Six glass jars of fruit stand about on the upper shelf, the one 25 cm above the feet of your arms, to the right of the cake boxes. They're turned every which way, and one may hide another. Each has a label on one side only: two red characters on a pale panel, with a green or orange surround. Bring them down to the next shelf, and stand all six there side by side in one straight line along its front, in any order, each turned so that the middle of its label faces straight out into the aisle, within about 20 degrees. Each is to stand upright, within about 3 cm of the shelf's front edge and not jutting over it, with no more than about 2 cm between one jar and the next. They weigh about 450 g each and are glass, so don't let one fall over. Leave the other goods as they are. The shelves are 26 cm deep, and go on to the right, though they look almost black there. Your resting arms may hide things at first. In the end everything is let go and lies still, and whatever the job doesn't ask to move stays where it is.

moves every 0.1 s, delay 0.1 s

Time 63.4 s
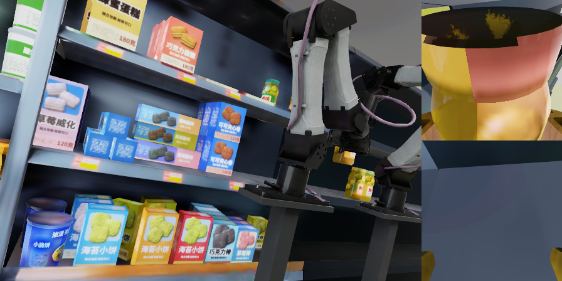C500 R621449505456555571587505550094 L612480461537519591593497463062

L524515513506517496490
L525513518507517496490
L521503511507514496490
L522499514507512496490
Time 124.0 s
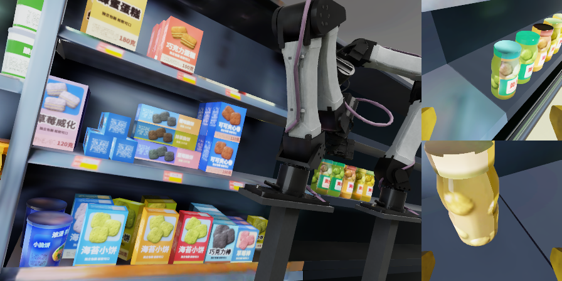C500 R583445481488538592599501512094 L593485459527528592596496473093

R489492500512508499500 L482528481484499514500
R499493505510506498500 L485530484485500515500
R505493509508504498500 L486530485485500514500
R504494511507503497500 L486525485487500513500
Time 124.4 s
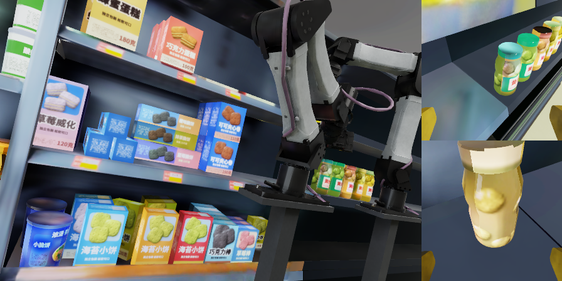C500 R576446481494533594600503506094 L590482455527529592596494473093

R502496511506503497500 L488521487488500511500
R502498510506502495500 L490523489488500512500
R502499508506502494500 L491526489488500512500
R502500508506502494500 L491527490488500512500
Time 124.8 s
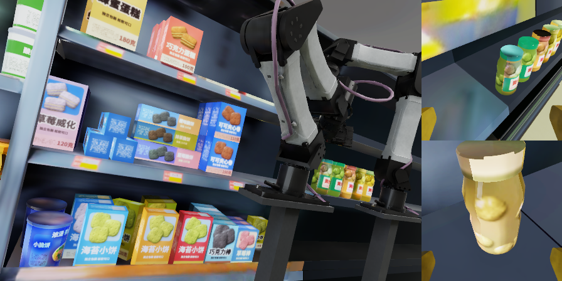C500 R576446483495532595600506504094 L588479453527529592596493474093

R502500508506502494500 L491525490488500512500
R501501509506502493500 L491523491489500511500
R502500507505502493500 L492524492489500512500
R503499506505501493500 L493527493489500512500
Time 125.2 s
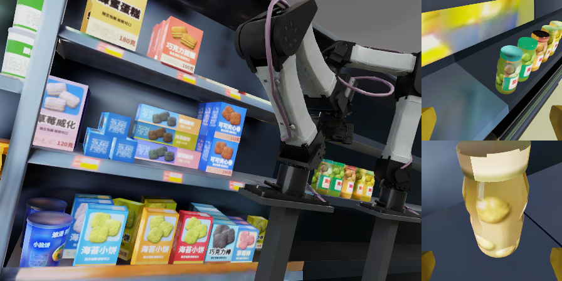C500 R575447484495531595600506503094 L587477451528529592596492473093

R504499504505501493500 L494529494489500512500
R504499504505501493500 L495530495489500512500
R505498503505502494500 L495529495489500512500
R505498503505502494500 L495529495489500512500
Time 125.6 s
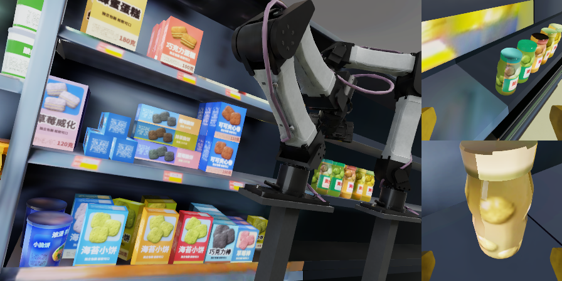C500 R574447484495531595600505504094 L586476451528529592596492473093

R505498503504502494500 L495527495490500511500
R504499502503501495500 L495522495491500509500
R503500501502501497500 L496516495494500507500
R502500500 L497512496495500505500
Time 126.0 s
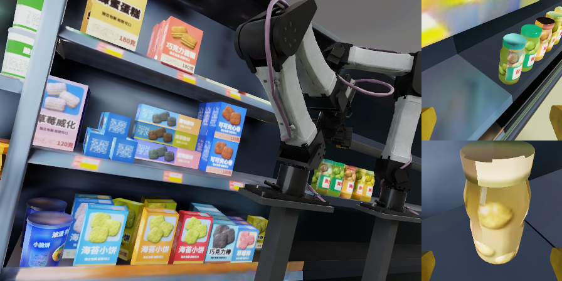C500 R575446485497527596600501502094 L586481451526536590596497474093

L497508498497500503500
L497504500
hold
hold
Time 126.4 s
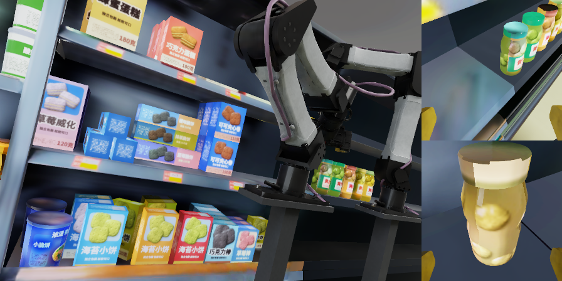C500 R576446485498526596600499502094 L585483449525540588596500473093

hold
hold
R497499507499498501500
R496497514498497502500
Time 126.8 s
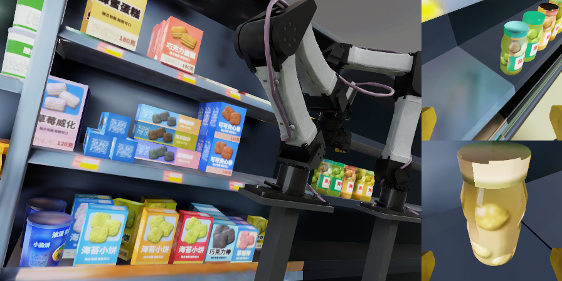C500 R576446486498526596600499502094 L585484450525540588596500473093

R497496523499497503500
R498492527499496505500
R497493526499496505500
R495494524499495505500
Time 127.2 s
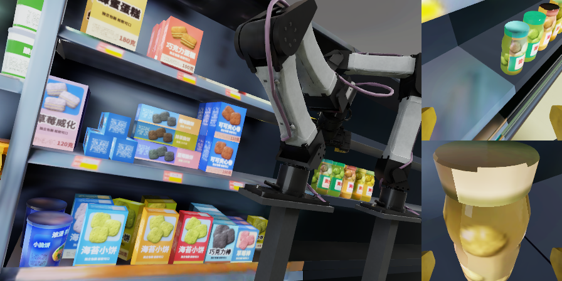C500 R578448493501526596600496500094 L585484450525540588596500473093

R493496518499495505500
R494496512498495505500
R493493506499496506460
R495492502499496506460
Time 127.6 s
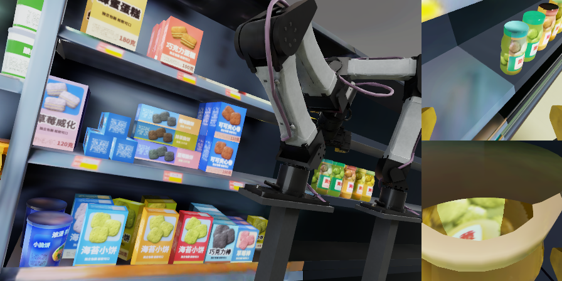C500 R579449499502527596600495500085 L585484450525540588596499473093

R495493500499496506469
R497493500499497505484
R492488497500492507484
R488483494501486508484
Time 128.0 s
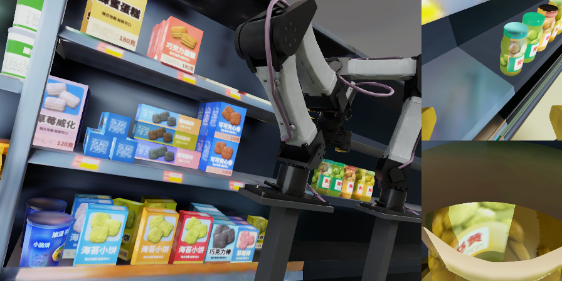C500 R578449499500527596600495501062 L585483450525540588596499473093

R485480489502479509490
R483478487503474510490
R482478486503471510490
R481477486503470510490
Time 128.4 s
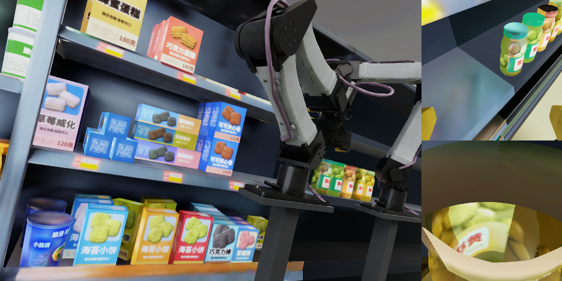C500 R578449497485529595598496517062 L585483450525540588596499473093

R480477486503469510490
R479476486504468510490
R479476485504468510490
R478475483504466510490
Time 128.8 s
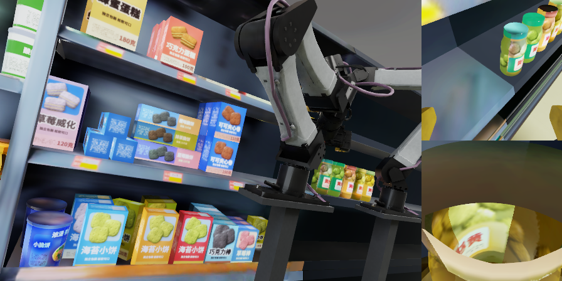C500 R578449494462530587591497541062 L585483450525540588596499473093

R478475481504466510490
R478474479504465511490
R478474476505464511490
R479474474505463510490
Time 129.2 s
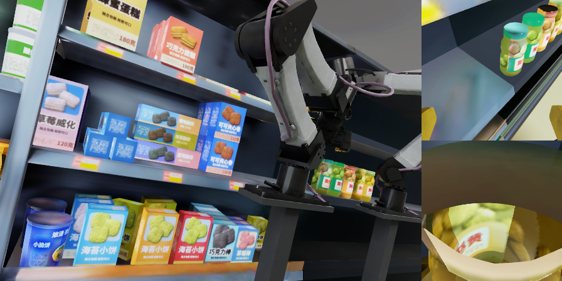C500 R578449492442531575579498562062 L585483450525540588596499473093

R480475472506463509490
R481476470505462509490
R483477468505462508490
R484479466505462508490
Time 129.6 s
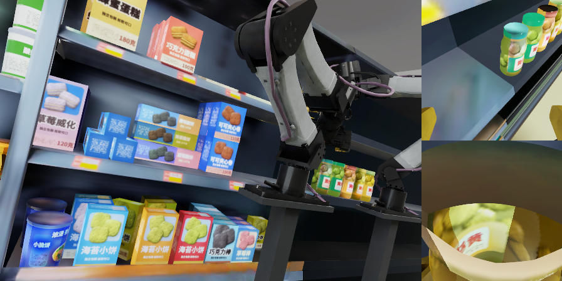C500 R577449489422530555558500582062 L585483450525540588596499473093

R485478464505462507490
R487478464505462507490
R489479464505462507490
R490480463505461506490
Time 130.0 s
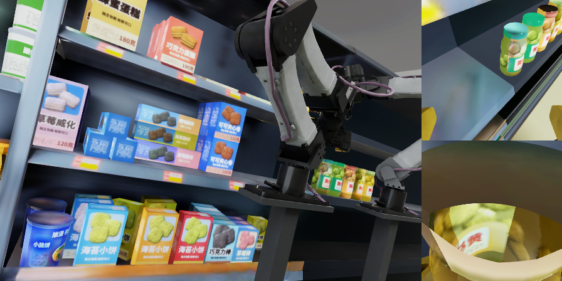C500 R576449486411530534535500594062 L585483450525540588596499473093

R491481463504461506490
R493482462503461505490
R496483461502462506490 L503499492497507502500
R498484461501463506490 L507497484494515504500
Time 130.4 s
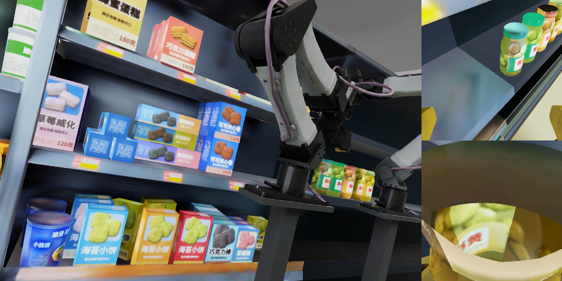C500 R576449482405530509510500600062 L586483450526540588596499472093

R499486462500465506490 L508490477492522505500
R499488464498466505490 L508485472492527506500
R499491469497472504490 L506483470492529506500
R500493473496478503490 L506482469492531506500
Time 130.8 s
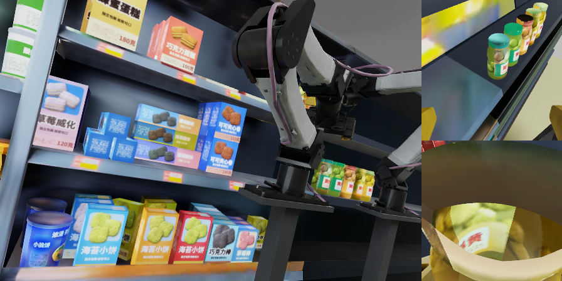C500 R575449479405530489488500599062 L586473446539539583591497459093

R501494477495483503490 L507491472492528507500
R501493481495487503533 L507488474494528505500
R501493484494490503533 L506484476495528504500
R500492487495493504524 L503478479496527503500
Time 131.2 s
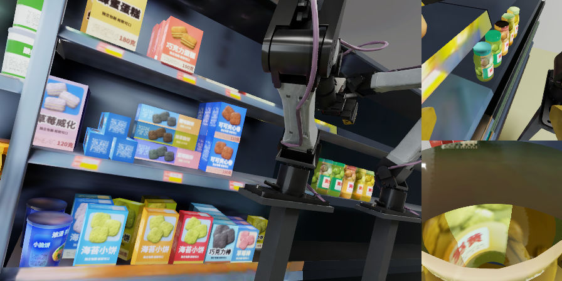C500 R575449476408531478478502598082 L584463442553542574582500442093

R499488490498494505500 L501476487498528501500
R499487491499494505500 L500477492499529500500
R499487491499494505500 L503489492498525499500
R508488491499494505500 L502492495499524497500
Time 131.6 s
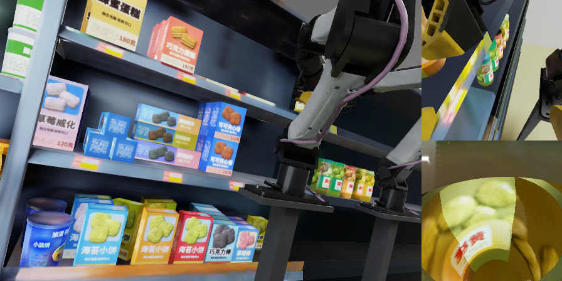C500 R576450475408532477477505597094 L578452444561543567573503432093

R516488491498494505500 L498491499500522496500
R520489492499494504500 L491487505501517495500
R527486497500500503500 L489490511500517494500
R532484502500505502500 L489492512500517493500
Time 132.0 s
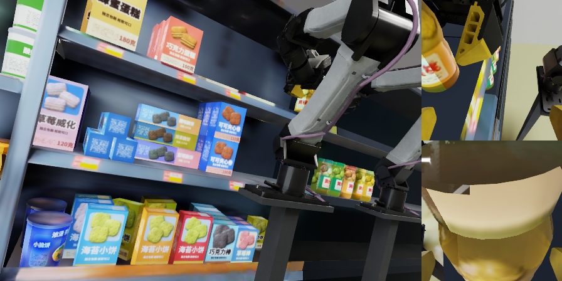C500 R581449476408531477478505597094 L573448451570543557562502422093

R531485503500507501500 L490493509500515492500
R530485503501509500500 L491491511501514491500
R529487504501511499500 L491490512502514490500
R525489505501510499500 L493490512501512490500
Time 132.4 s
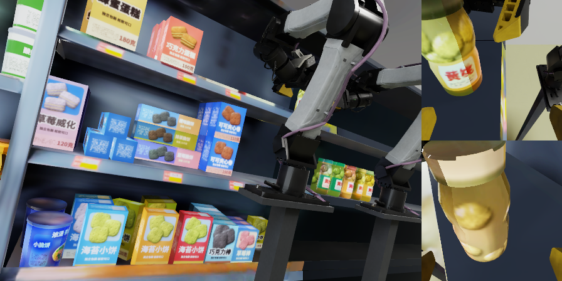C500 R592446481406534491492506600094 L566445459577540550554502416093

R525490507501512498500 L495491514500511490500
R524491507501512497500 L500490512499510490500
R524491507501513497500 L502488512499509490500
R517492503501508498500 L504492506498507490500
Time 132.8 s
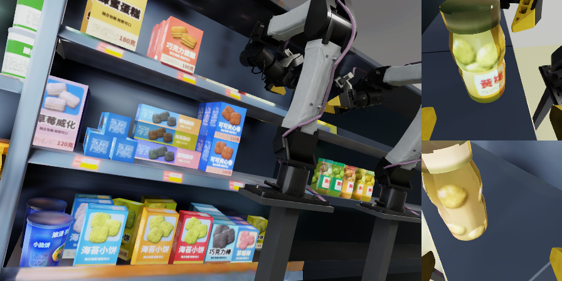C500 R599445485407537504507506600094 L562443467581537546547505412093

R513493501501506499500 L509496500496505491500
R511494501501505499500 L513498497495504491500
R511494502501506499500 L513498498495503492500
R509493501501505500500 L513499499495503492500
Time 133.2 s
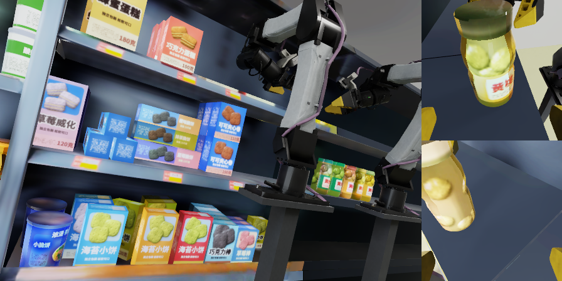C500 R605444487409540513516506599094 L561443470583536543544506411093

R508492501502504500500 L512500500495502492500
R507491500501503500500 L511501500494502492500
R507491500502503500500 L511501499494502492500
R507492501502503500500 L512502498493502492500
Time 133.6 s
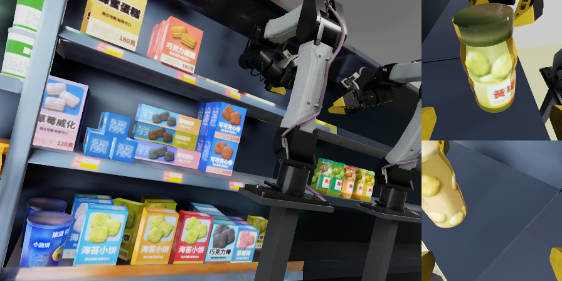C500 R608443488411541518522505597094 L563442471583535543543506410093

R505495500 L511503497493501493500
R502495498 L509503496493501493500
R499494497 L508503495493501493500
R499494497 L508502493494502493500
